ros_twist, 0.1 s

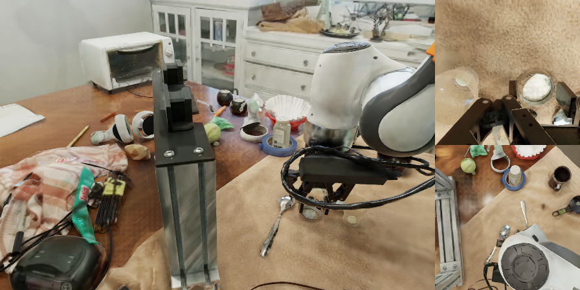R 451 39 30, -2 -1 -100, 91 41 -2, 50. Camera 391 552 474, 44 -74 -51, -86 -51 0

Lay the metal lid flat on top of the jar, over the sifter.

twist: {linear: {x: 0.000, y: 0.001, z: -0.023}, angular: {x: 0.00, y: 0.00, z: 0.00}}
gripper: {position: 0.050}
